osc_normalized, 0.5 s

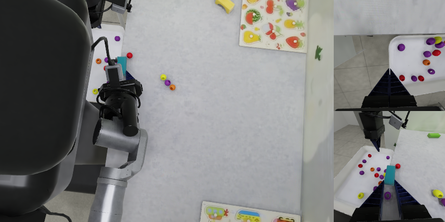R 57 183 21, -23 78 -59, 96 28 -1, 30. L -48 354 -25, 9 -13 -99, 1 -99 13, 2. Camera 230 -78 923, -2 17 -98, 99 12 0

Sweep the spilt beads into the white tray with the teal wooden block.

[0.351, -0.089, 0.124, 0.014, -0.005, -0.266, 1.00, 0.000, 0.000, 0.000, 0.000, 0.000, 0.000, 1.00]
